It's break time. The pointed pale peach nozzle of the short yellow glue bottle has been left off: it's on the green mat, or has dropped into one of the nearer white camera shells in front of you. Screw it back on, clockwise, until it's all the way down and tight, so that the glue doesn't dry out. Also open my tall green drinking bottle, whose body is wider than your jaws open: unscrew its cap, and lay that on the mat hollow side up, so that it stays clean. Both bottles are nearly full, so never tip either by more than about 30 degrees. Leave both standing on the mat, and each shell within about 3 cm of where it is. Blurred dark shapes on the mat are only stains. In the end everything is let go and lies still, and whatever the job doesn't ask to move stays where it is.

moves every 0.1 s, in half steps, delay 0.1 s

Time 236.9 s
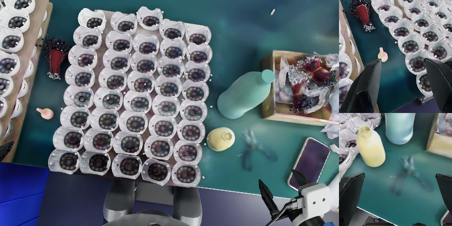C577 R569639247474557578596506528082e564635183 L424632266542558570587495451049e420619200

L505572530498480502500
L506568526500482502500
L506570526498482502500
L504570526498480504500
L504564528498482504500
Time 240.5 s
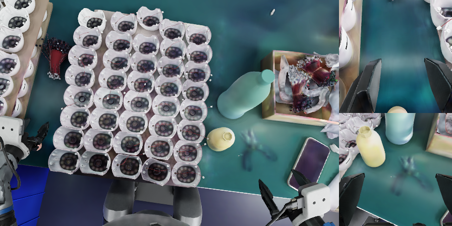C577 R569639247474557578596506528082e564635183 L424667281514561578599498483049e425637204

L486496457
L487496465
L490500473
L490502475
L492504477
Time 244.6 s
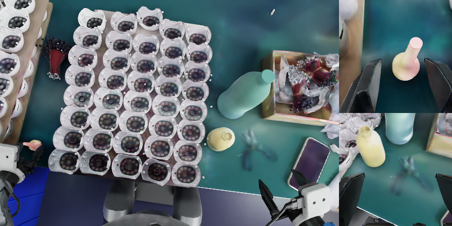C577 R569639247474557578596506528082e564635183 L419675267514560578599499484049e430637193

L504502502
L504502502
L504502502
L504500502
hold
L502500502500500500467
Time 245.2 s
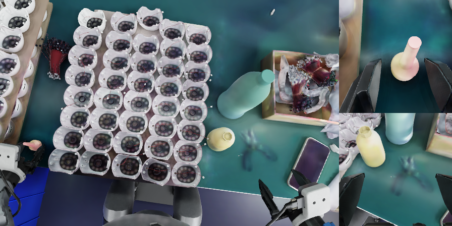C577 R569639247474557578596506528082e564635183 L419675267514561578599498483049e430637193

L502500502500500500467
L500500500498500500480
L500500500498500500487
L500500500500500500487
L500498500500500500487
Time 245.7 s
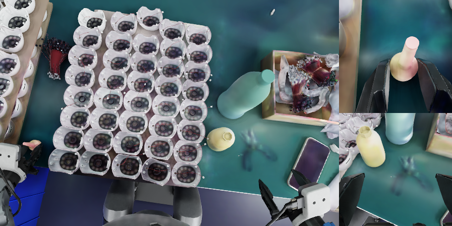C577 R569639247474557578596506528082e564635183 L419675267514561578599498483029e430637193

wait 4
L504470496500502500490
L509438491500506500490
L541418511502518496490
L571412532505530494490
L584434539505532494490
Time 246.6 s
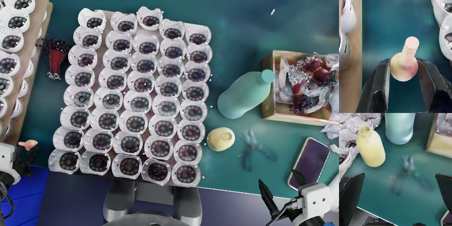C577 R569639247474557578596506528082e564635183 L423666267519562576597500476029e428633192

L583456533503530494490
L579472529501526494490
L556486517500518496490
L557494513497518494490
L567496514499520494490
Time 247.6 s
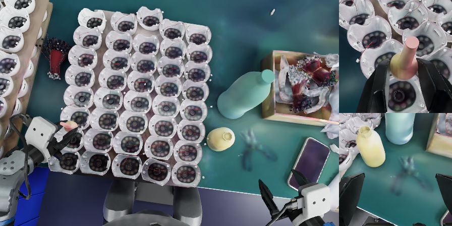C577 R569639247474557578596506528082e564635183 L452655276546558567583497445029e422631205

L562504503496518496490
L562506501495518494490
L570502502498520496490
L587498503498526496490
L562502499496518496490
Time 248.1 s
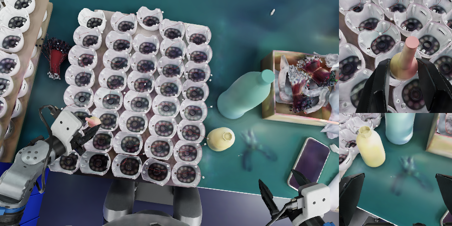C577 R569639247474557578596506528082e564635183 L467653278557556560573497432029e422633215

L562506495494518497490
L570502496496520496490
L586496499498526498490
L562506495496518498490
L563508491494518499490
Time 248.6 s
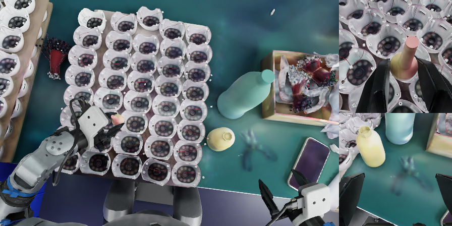C577 R569639247474557578596506528082e564635183 L482652278566555550562497421029e424634226

L570502492496520498490
L586494495498526498490
L559506491494518501490
L559504491494518501490
L568498492496520502490
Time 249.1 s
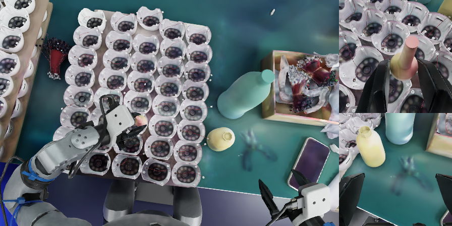C577 R569639247474557578596506528082e564635183 L496651276573555540550497413029e430637238

L584492493496524502490
L558500493496516502490
L557502491496516504490
L566494492498518504490e544484546
L584486493500522502490e557476555
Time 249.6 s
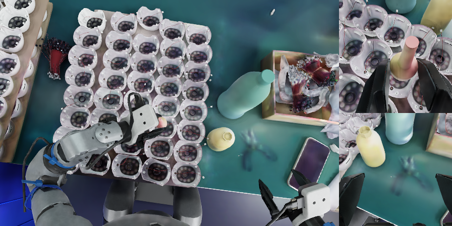C577 R569639247474557578596506528082e564635183 L509649275578556530538497407029e440638248

L557496491496516502490
L561492489498516502490
L569486488500518504490
L573482488500518504490
L565488490501516506490
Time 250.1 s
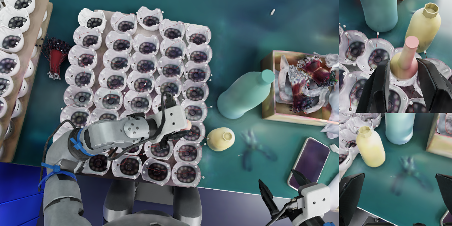C577 R569639247474557578596506528082e564635183 L524646272580557518524496403029e451634257

L569486488501516506490
L567484490503514506490
L559486491503512506490
L549488492503510506490e539464515
L543488492504508504490e533466513
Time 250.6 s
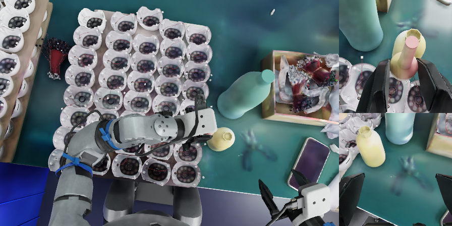C577 R569639247474557578596506528082e564635183 L537644269580560509514497401029e463630261

L539488491502508502490
L537490489502508502490
L533490491502508500490
L530490493504506500490
L520490498504504500490
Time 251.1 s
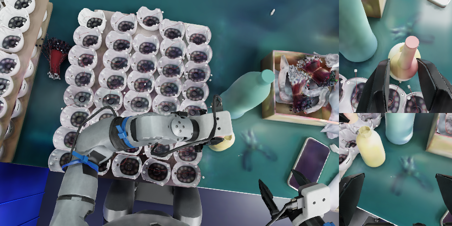C577 R569639247474557578596506528082e564635183 L543644267579561506510496401029e469626263

L518490500506504501490
L520490496506504499490
L520492498506504499490
L516490499
L516492499
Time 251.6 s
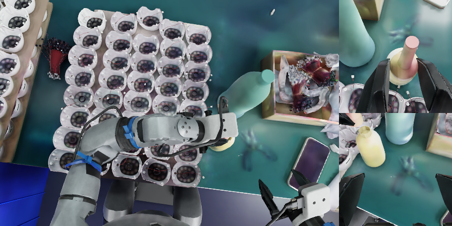C577 R569639247474557578596506528082e564635183 L546644266578562504508497400029e471625263

L518492498
L518492498506502499490
L518490498506504499490
L514490499506504499490
L512490499
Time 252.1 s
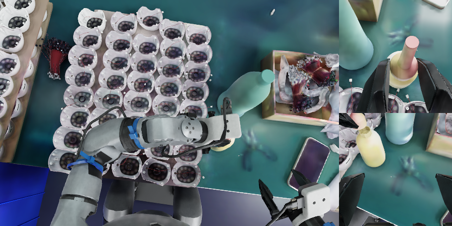C577 R569639247474557578596506528082e564635183 L547645266578562504507497400029e472625262

L510488499
L508488499
L508488499
L508488499
L506490499
L504494500
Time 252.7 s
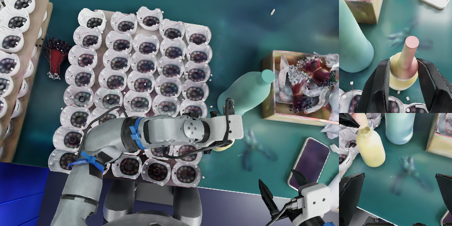C577 R569639247474557578596506528082e564635183 L548644266578562504506499400029e473624263

hold
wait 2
L502504500
L504508500
L504508502
L504510500
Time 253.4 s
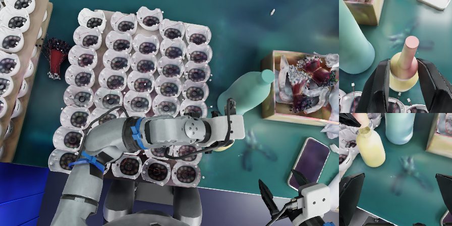C577 R569639247474557578596506528082e564635183 L549644266579562504506500400029e474623263

L504512500
L504510498
L502510500
L500512500
L500514500
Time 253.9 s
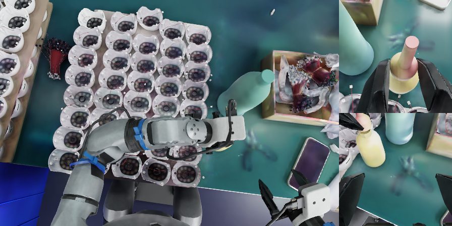C577 R569639247474557578596506528082e564635183 L550646266579562504506500400029e474624262

L500512498
L500512498
L500512498
L500512498
L500510500
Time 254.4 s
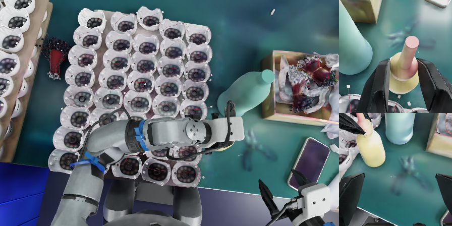C577 R569639247474557578596506528082e564635183 L550648266578562504506499400029e474625262

L500510500
L498510500
L498512500
L498510500
L500510500
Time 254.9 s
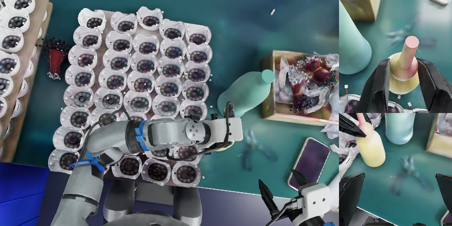C577 R569639247474557578596506528082e564635183 L550650266579562504506499400029e473626262

L500508500
L498506500
L498504500
L498504500
hold
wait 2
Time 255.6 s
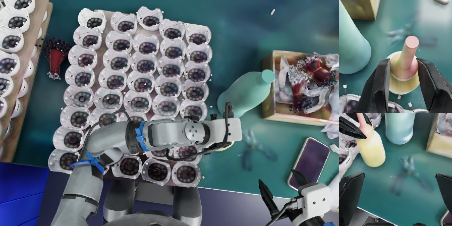C577 R569639247474557578596506528082e564635183 L550651266579562504506499400029e473627261

hold
hold
L500500498500500500540
L500500498500500500540
L500500500500500500540
L500500500500500500524
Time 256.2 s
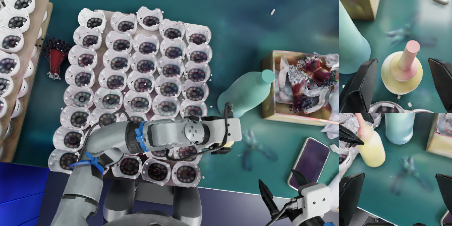C577 R569639247474557578596506528082e564635183 L550651266579562504506499400065e473627261

L500500500500500500510
hold
hold
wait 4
L509506507497502484500
L517514517495506468500
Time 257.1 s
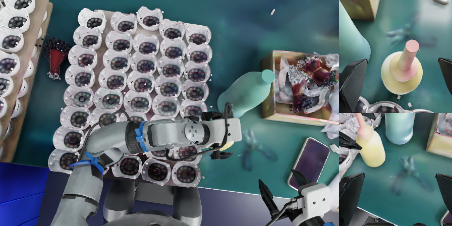C577 R569639247474557578596506528082e564635183 L550651266579561503505499400081e473628261

L520516518498508456500
L517514515502508454500
L510512503504508455500
L503512494504508457500
L499510490505508465500
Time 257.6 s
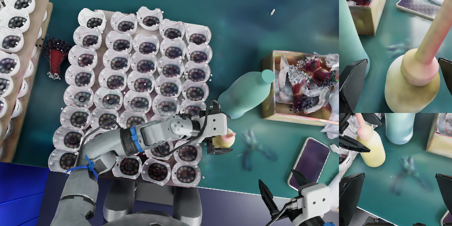C577 R569639247474557578596506528082e564635183 L552656268594535498501494400081e467638257

L495508490506506471500
L493508493506504477500
L493506493504502482500
L495506494505502486500
L497504494501502492500
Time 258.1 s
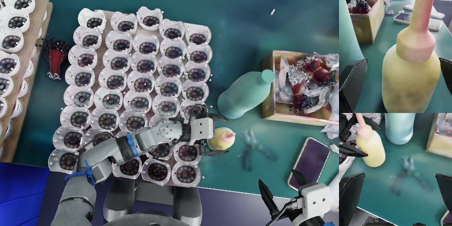C577 R569639247474557578596506528082e564635183 L550658267599517497498497400081e465644252

L497506494501502494500
L497504492501504492500
L495508492501502490500
L497506492501502492500
L499502492501502494500
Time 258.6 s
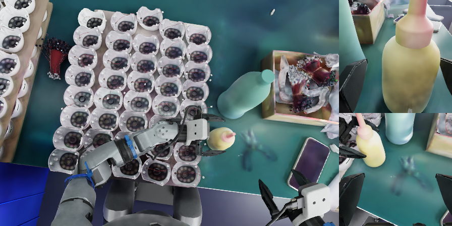C577 R569639247474557578596506528082e564635183 L549660267599511498498498400081e464646250

L503500494
L503500492
L503500492
L503498494
L503498494
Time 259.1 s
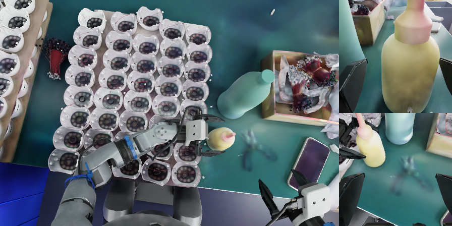C577 R569639247474557578596506528082e564635183 L549660267600510497498499400081e464647249

L502498496
hold
hold
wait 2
R495496510504496496481
R492492521509492491481
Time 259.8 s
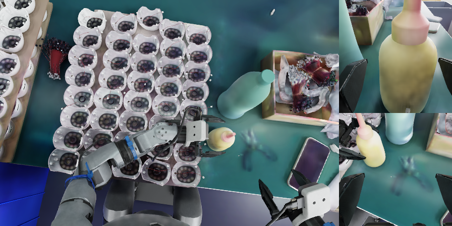C577 R569639247474557578596506528078e564635183 L549660266600509497497499400081e464647249

R488490529511488489489
R492492523509492489500
R492494523509492489500e506494501
R490492525509490487500e506494501
R482488530511486489500
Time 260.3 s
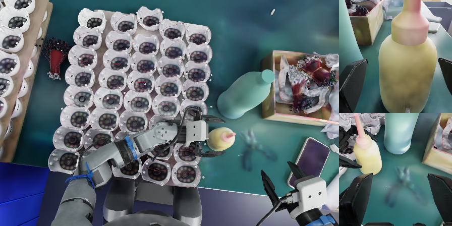C577 R567637252474553581594496533063e564637186 L549660266600509497497499400081e464647249

R485488531513488489500
R486490527511488489500
R486490525511488487500
R486490527511490487500
R486488529513490485500
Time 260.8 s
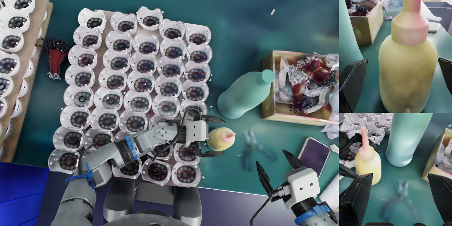C577 R564635258470549582590487541063e566637188 L549660266600509497497499400081e464647249

R484488529511490485500
R486490525511490487500
R486490525511490487500e508492505
R484488525511490487500e508492505
R480488528511490487500
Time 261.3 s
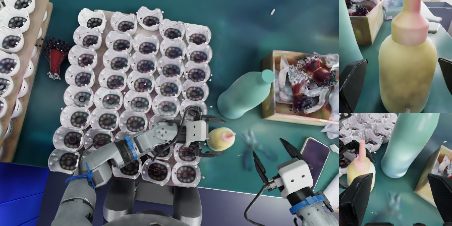C577 R562633264469545584586474545063e567637192 L549660266600509497497499400081e464647249

R476486528513488489500
R480488524513488487500
R480488524513490487500
R482488524513492485500
R478486526513490485500
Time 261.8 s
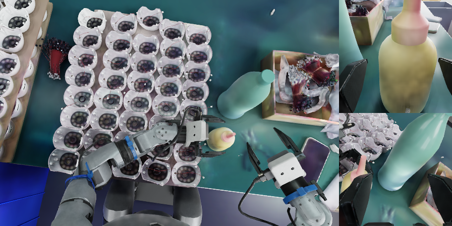C577 R557631269466540585580464549063e568637194 L549660266600509497497499400081e464647249

R476486526513490485500
R480488524513490487500
R480490522513492487500e511490507
R478488520513492485500e511488507
R472488521513490485500
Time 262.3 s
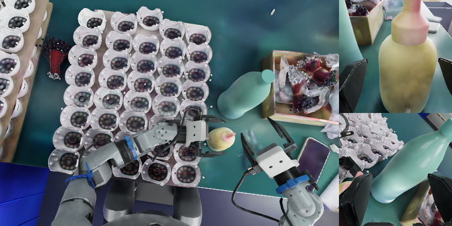C577 R553629274465536586572452550063e570637198 L549660266600509497497499400081e464647249

R470486521513488487500
R474486520513490487500
R476488520513492487500
R474488520515492485500
R471488519515490485500
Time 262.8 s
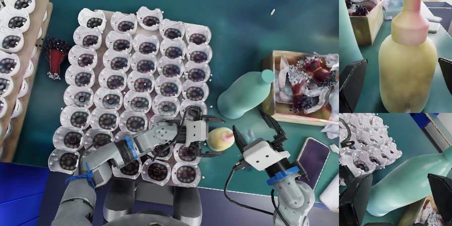C577 R547627278461533586564442551063e571635201 L549660266600509497497499400081e464647249

R469488519515490485500
R475488516513492487500
R475488516515492485500e511484513
R473488514515490485500e511484513
R469488517517490485500
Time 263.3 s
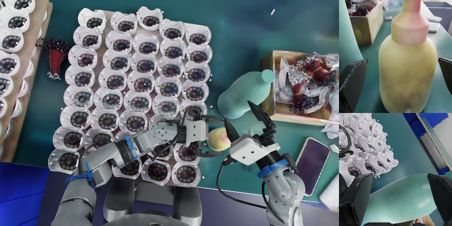C577 R542626282459529586554432549063e573634204 L549660266600509497497499400081e464647249

R467486517517490485500
R475490512513492487500
R477490512513492487500
R475488512515492487500
R469486515517490483500
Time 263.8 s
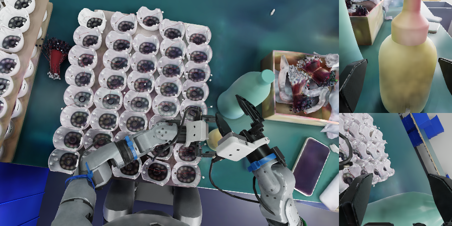C577 R536625285455526586544423546063e574633208 L549660266600509497497499400081e464647249

R469488513517490483500
R479492510513492487500
R479492508513492487500
R475488508517490485500
R467486511519488482500
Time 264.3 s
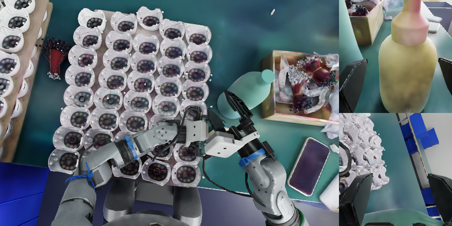C577 R530624287452523584533415542063e574631212 L549660266600509497497499400081e464647249

R469488511517490485500
R469488509519490482500
R469490509519488482500
R467488509520486480500
R472488506517488485500
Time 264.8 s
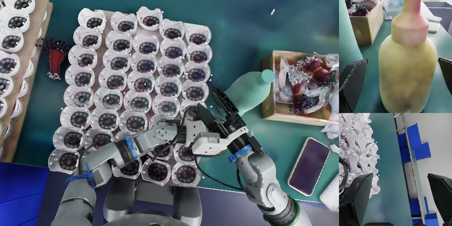C577 R524623289447520582519408535063e574630216 L549660266600509497497499400081e464647249

R472490504517488483500
R470490505518486480500
R466490505520484478500
R478492504517490485500
R476492504517488485500
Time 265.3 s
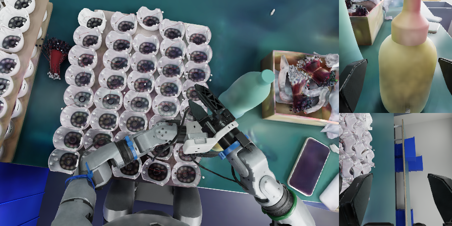C577 R517623290441519578504404526063e574628221 L549660266600509497497499400081e464647249

R472490502519486482500
R468488503520484480500
R468492501522482478500
R466496501522478474500
R472496500518482478500
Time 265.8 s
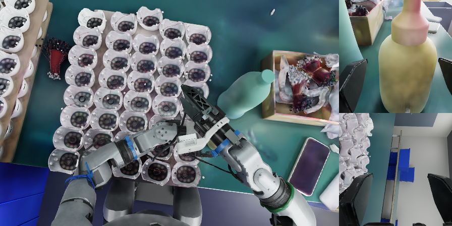C577 R512624290435519573488402515063e573627225 L549660266600509497497499400081e464647249

R472498498520480476500
R470496497522478474500
R478494496518482480500
R480496496518482478500
R479496494520478474500
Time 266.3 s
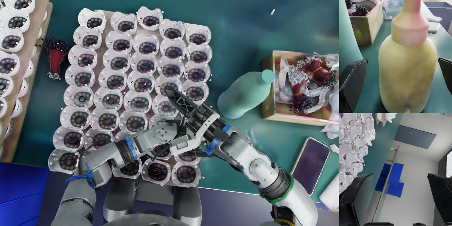C577 R506625290428523565470405501063e573624229 L549660266600509497497499400081e464647249

R477496492523472468500
R479500490521470466500
R485500487519470466500
R489500487519470466500
R495502486517472466500
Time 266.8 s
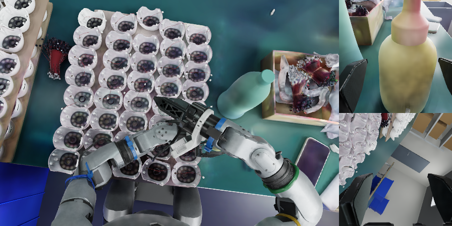C577 R502627287422533553450415480063e572619233 L549660266600509497497499400081e464647249

R497502488517472466500
R505504488517472464500
R511506489515470465500
R517508486513472465500
R521508488513472465500
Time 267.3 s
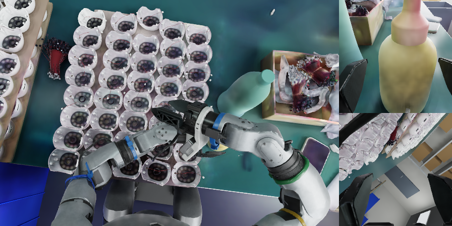C577 R503629284423549540437434459063e571612237 L549660266600509497497499400081e464647249

R527506486511474465500
R529504489511476465500
R523500492508482475500
R523498492506484477500
R527498492506484475500
